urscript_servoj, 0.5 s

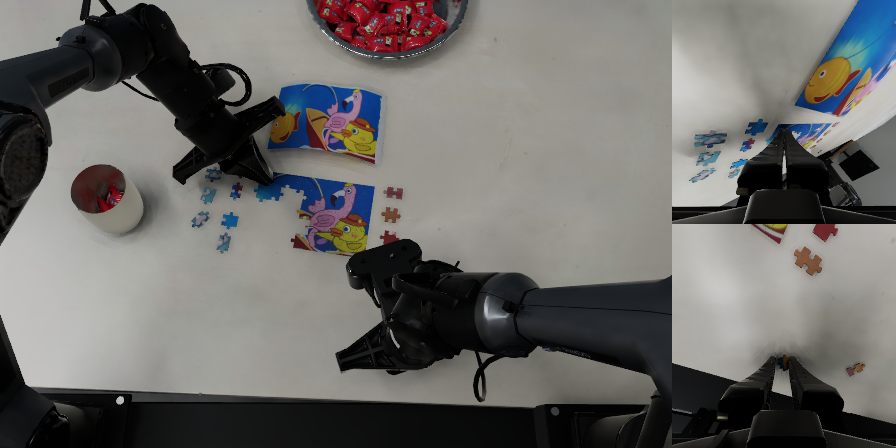R joints 63 100 -36 2 30 41, 108 -84 16, -1 -1 -100, 33 -95 1, 19. L joints -10 122 -78 -36 64 -11, 329 96 17, -22 -55 -80, 36 -81 46, 0. Camera -1 -4 704, 36 1 -93, 2 -100 0
servoj([1.0938, 1.7381, -0.6303, 0.0270, 0.5256, 0.7091]) # right
rq_move(208) # right
servoj([-0.1713, 2.1371, -1.3595, -0.6227, 1.1093, -0.1990]) # left
rq_move(255) # left

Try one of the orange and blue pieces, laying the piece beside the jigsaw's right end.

servoj([1.0931, 1.7520, -0.6306, 0.0323, 0.5234, 0.7028]) # right
rq_move(211) # right
servoj([-0.1778, 2.1388, -1.3507, -0.6062, 1.0904, -0.2001]) # left
